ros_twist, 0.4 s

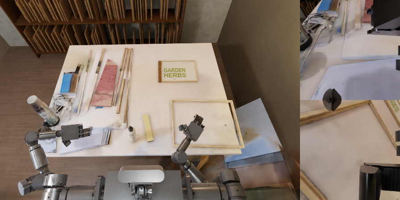R 479 -313 104, 47 20 -86, -36 93 1, 122, tips -60 -29 152, -101 -166 146, -78 -190 142, -6 -90 64. L 431 497 116, 30 41 -86, 62 -77 -15, 124, tips -62 49 146, -93 190 127, -71 215 121, -11 105 32. Camera -82 -39 1335, 54 0 -84, -1 -100 -1

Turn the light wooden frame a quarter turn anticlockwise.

right_twist: {linear: {x: 0.161, y: 0.158, z: -0.036}, angular: {x: -0.47, y: 0.82, z: 0.79}}
right_gripper: {position: 0.123}
right_thumb: {thumb_x: 0.000, thumb_y: 0.000, thumb_z: 0.000}
right_index: {index_x: 0.000, index_y: 0.000, index_z: 0.000}
right_middle: {middle_x: 0.000, middle_y: 0.000, middle_z: 0.000}
right_ring: {ring_x: 0.000, ring_y: 0.000, ring_z: 0.000}
left_twist: {linear: {x: 0.085, y: 0.077, z: -0.051}, angular: {x: -0.11, y: 0.68, z: 0.71}}
left_gripper: {position: 0.124}
left_thumb: {thumb_x: 0.000, thumb_y: 0.000, thumb_z: 0.000}
left_index: {index_x: 0.000, index_y: 0.000, index_z: 0.000}
left_middle: {middle_x: 0.000, middle_y: 0.000, middle_z: 0.000}
left_ring: {ring_x: 0.000, ring_y: 0.000, ring_z: 0.000}
